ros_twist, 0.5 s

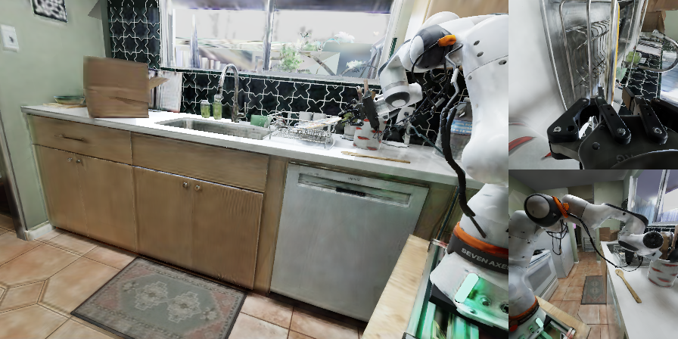R 549 586 147, -3 88 -47, -15 46 88, 36. Camera -706 108 278, 73 60 -33, 65 -75 9

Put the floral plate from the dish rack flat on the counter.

twist: {linear: {x: -0.001, y: 0.012, z: -0.007}, angular: {x: 0.00, y: 0.00, z: 0.00}}
gripper: {position: 0.036}
